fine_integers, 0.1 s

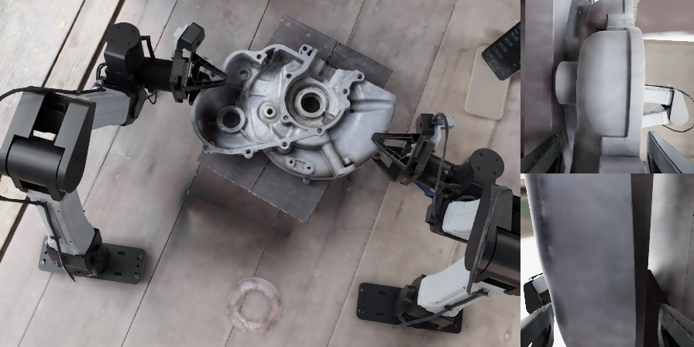R 286 -193 109, 32 95 -4, -8 -2 -100, 67. L 351 101 131, 1 -100 -4, 5 -4 100, 53. Camera 57 -12 1066, 15 2 -99, 15 -99 0
28614,-19282,10903,-15845,3168,-2028,6733,35085,10061,13126,16065,453,-349,5336

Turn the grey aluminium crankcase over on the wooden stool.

27814,-18434,11383,-15879,2282,-1859,6816,35209,9214,12880,15967,-171,-411,5279
